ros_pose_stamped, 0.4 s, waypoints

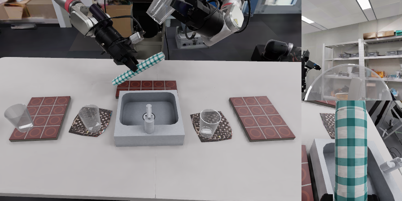R 179 -36 157, 56 69 -46, 81 -32 50, 32. L 252 66 426, 38 -78 50, -90 -44 0, 66. Camera 811 32 600, -72 -1 -69, -2 100 0
right_pose: {position: {x: 0.1788, y: -0.0364, z: 0.1568}, orientation: {x: -0.630, y: -0.579, z: -0.512, w: 0.075}}
right_gripper: {position: 0.0319}
left_pose: {position: {x: 0.2524, y: 0.0663, z: 0.4257}, orientation: {x: 0.423, y: -0.265, z: 0.737, w: 0.456}}
left_gripper: {position: 0.0662}

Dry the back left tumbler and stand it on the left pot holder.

right_pose: {position: {x: 0.1181, y: -0.0246, z: 0.1347}, orientation: {x: -0.638, y: -0.620, z: -0.445, w: 0.106}}
right_gripper: {position: 0.0000}
left_pose: {position: {x: 0.2522, y: 0.0662, z: 0.4255}, orientation: {x: 0.423, y: -0.265, z: 0.736, w: 0.456}}
left_gripper: {position: 0.0246}
